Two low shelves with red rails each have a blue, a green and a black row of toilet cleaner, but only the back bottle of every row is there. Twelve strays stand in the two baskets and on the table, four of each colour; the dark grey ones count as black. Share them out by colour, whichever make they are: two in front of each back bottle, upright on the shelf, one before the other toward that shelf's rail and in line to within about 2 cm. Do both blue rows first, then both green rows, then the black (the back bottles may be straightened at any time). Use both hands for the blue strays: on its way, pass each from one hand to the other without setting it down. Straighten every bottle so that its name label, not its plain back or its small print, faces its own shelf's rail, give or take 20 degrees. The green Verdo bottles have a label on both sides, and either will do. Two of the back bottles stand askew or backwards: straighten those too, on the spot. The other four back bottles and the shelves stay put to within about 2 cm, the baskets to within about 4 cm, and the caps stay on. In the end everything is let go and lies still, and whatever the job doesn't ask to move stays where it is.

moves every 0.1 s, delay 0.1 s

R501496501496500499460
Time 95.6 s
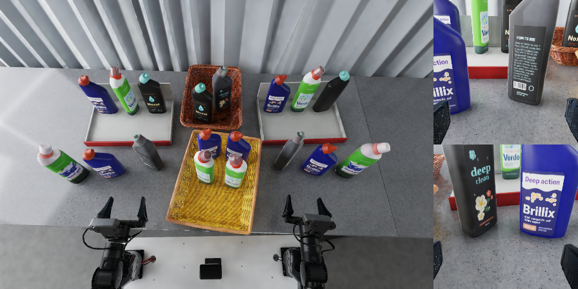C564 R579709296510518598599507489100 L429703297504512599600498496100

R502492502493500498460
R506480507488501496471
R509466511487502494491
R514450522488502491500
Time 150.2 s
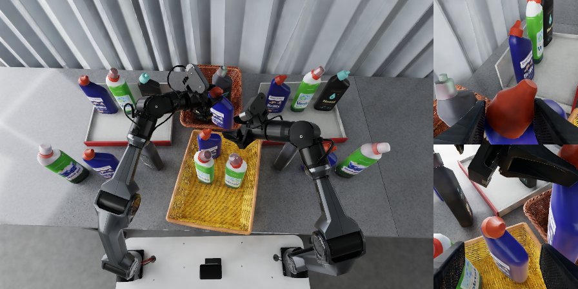C564 R510662338421551534549520585063 L503656369573540556555515418040

R452528509501489517500 L460476511489476482490
R459518516508494518500 L456476510490476482490
R474520516506498512500 L444480507492478488490
R483525511503498506500 L433484505493479494490
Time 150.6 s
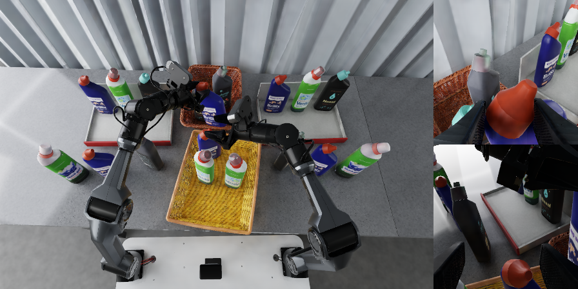C564 R499659341412530536543519588063 L492656372563541565572499431040

R488531504497496501500 L428489505497484502490
R489534498495493498500 L427494504501488508490
R489535494493491496500 L430500503502493511490
R489535493493490496500 L433504502503496512490
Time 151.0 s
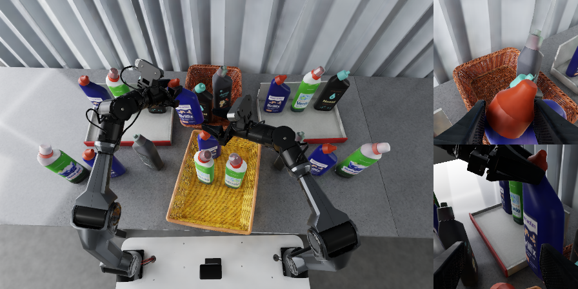C564 R498657345413522543547516587063 L466656375548548573582503443040

R489536492492490496500 L433507502502498511490
R489536492492490496500 L433509502502499509490
R490531491493490497500 L433511503501499506490
R492521490495491498500 L434514504500499504490
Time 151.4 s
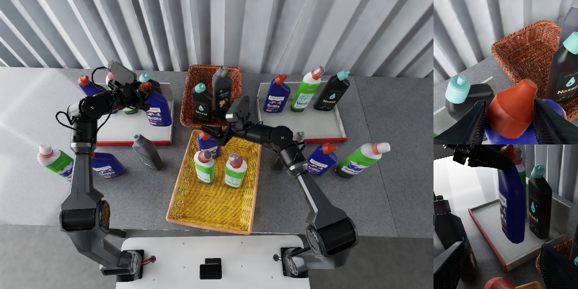C564 R497664346412526540545518587063 L441661376540554574582516445040

R494509490497493499500 L434514504500498502490
R497502492498496500500 L436515505499498501490
R499499495 L437513506500498500490
R500498498 L438510506502497499490
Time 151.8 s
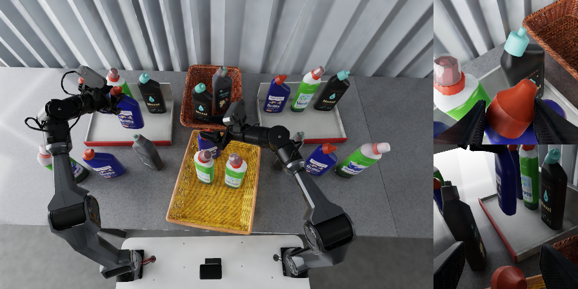C564 R495667344410528534540520589063 L416667377533557575583521448040

L443507508504496497490
L448505509505496496490
L456501513506495496490
L463497515507494496490
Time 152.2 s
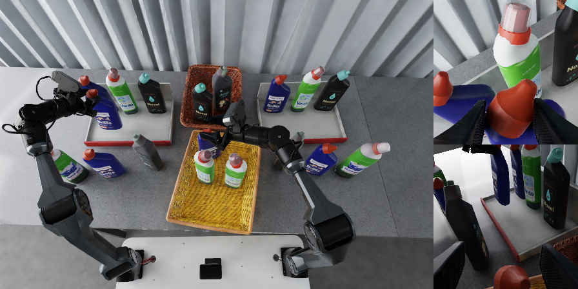C564 R495667343410528534540521589063 L394673380527555579586524454040

L472494515508495495490
L478491514508495495490
L486489511507496495490
L492488509506497496490
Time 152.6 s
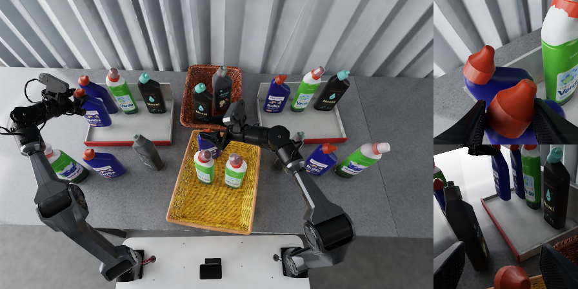C564 R495667343410528534540522589063 L383677385521552583589525461040

L500485505506499496490
L505483502505500496490
L508481501505501495490
L509481500504501495490
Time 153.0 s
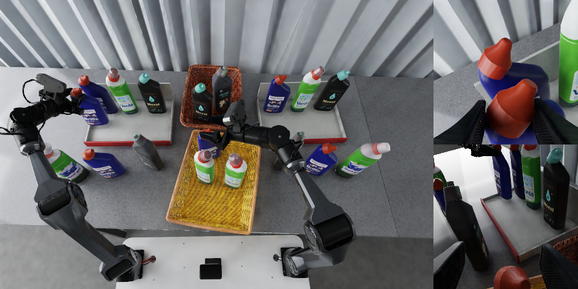C564 R495666343410528534540521589063 L381678386520551584589526463040

L509481500504501495490
L509482499504501495490
L508484499503501496490
L507489498502501497490
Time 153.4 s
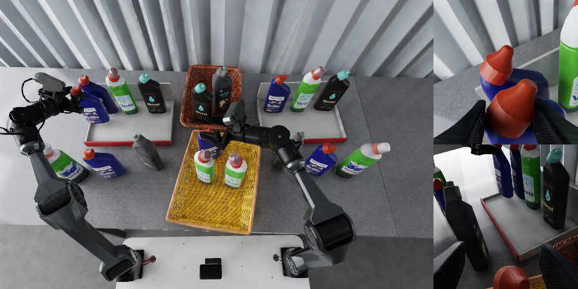C564 R495666343410528534540521589063 L382676387521549585590524464040

L505492498
L504495498
L503498499
L502500499
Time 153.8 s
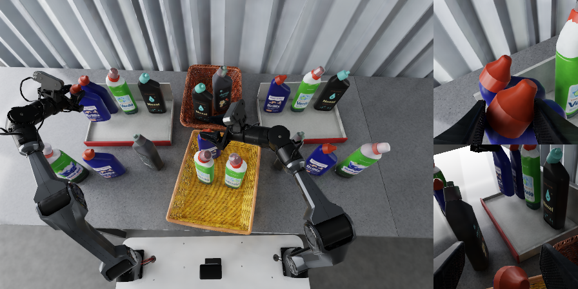C564 R495666343410528534540521589063 L383674386522547585590524464040

hold
hold
hold
hold
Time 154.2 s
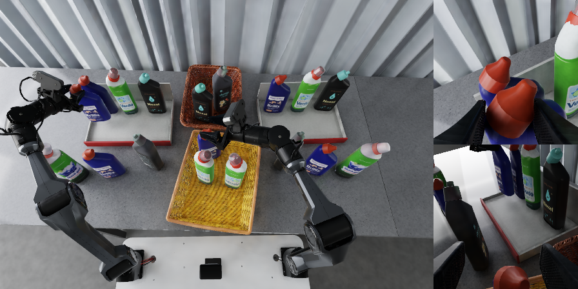C564 R495666343410528534540521589063 L383673386522547585590524464040

L500502501
L501505501499500497490
L502508501498501495490
L502511501497501493490
L502514501496501491490
L499520502497500494490
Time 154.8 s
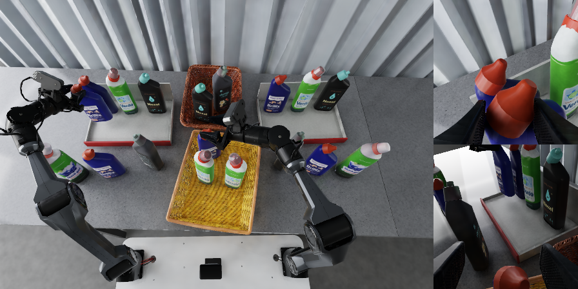C564 R495666343410528534540521589063 L384674386525547585591520462040

L496524502498500497490
L495523501
L494516500
L494509500
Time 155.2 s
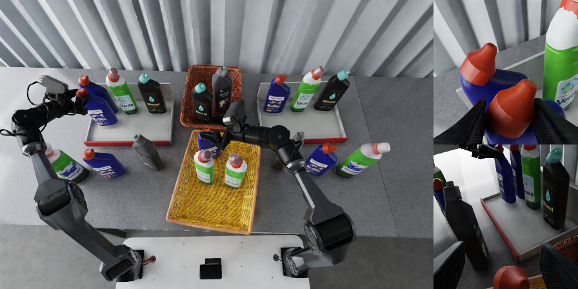C564 R495666343410528534540521589063 L385681386527549583591516461040

L496504499
L496510498498500500490
L496520497495501500490
R497512500 L496527496493501501526
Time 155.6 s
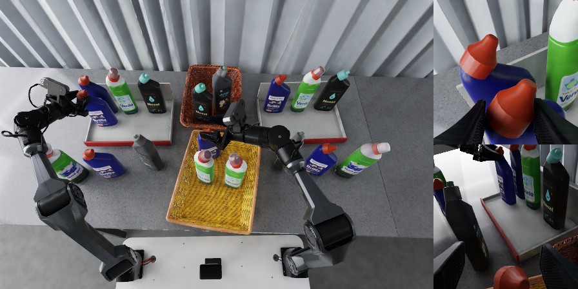C564 R495666343410528534540521589063 L385682386527548584591517461040

R494523501499499500500 L496534495491502502526
R491531500499498500500 L495529492492502501522
R489533500 L494528490492501500505
R490532502 L492522486493501499500
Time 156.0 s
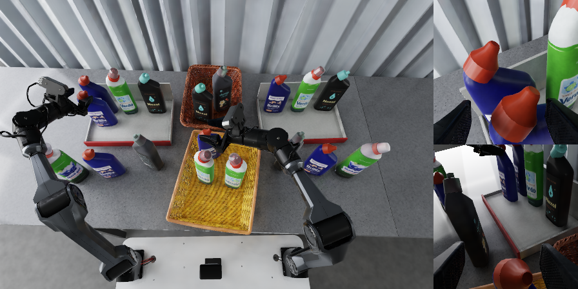C564 R494672343410528532538520590063 L384679385525547584591519462064

R491529502 L492514483494501499500
R493521502 L492508481496500498500
R494515501499499501500 L493506479496501498500
R495510499499499501460 L496516485495502498500
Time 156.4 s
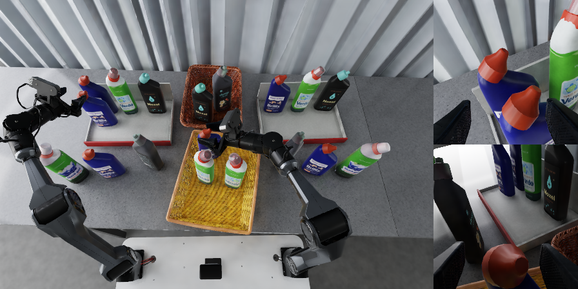C564 R493678344410528534540520590063 L382671380522543588592521466064

R496508498499499500460 L497528492493503498500
R496508497498498500460 L499537497491503497500
R496508496498498500464 L499541499490503497500
R496508496498498500464 L498540500490503497500
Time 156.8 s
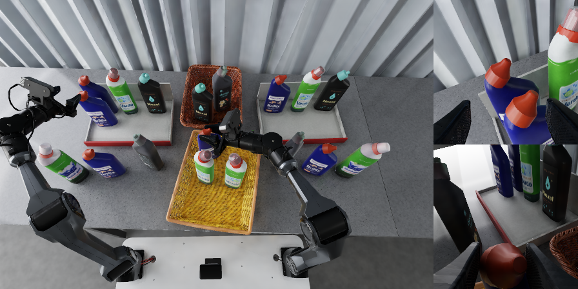C564 R493679345410527535540519589037 L381668378522541589592522467064

R496507496498498500464 L498538500490503498500
R497480495500499503490 L498534500491502498500
R498452494501500506490 L498528500493502499500
R499448496501500505490 L498517500496501499500
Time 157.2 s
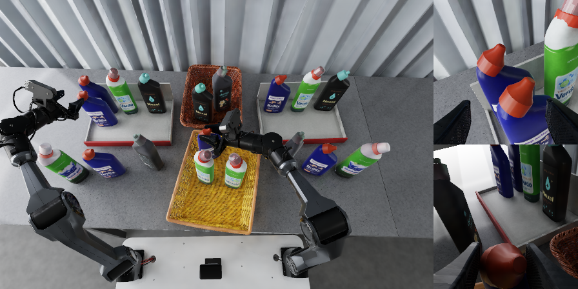C564 R493678345410527535541521589037 L381675378525546585592517464064

R500446497502500503490 L499507499
R500444495504499502490
R501446495504499501490 L501498500
R502455496504500502490 L501497500
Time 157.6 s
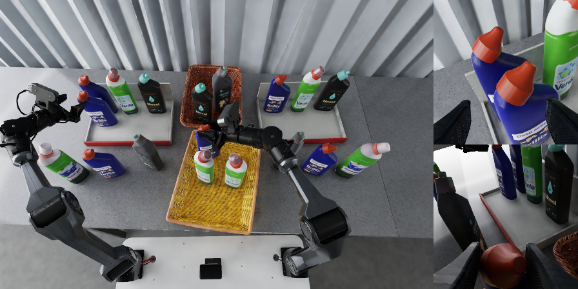C564 R492671345410531532540523589037 L381678378525548584592516463064

R502463497504501503490 L501497500
R502468498505502504490 L501497500
R502468500505503505490 L501497500
R503467502506503506490 L501498500
